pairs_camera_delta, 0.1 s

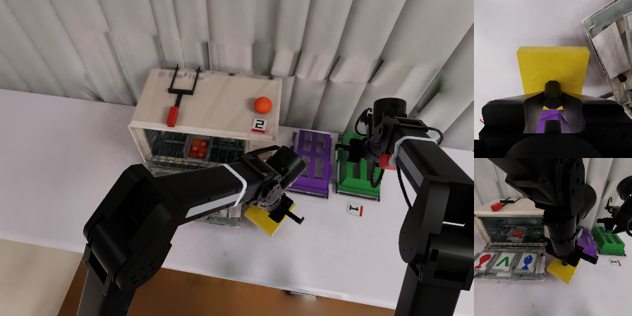R 332 3 833, 9 20 98, -98 -18 13, 31. L 83 116 770, 18 31 93, -77 -54 33, 22. Camera 793, 0 -53 -84

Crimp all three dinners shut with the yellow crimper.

R: position x=-26 y=-2 z=-7 rotation rx=-0.4 ry=-0.6 rz=+0.0 grip=+1 | L: position x=-15 y=-7 z=-25 rotation rx=+0.4 ry=-3.0 rz=-0.6 grip=-10
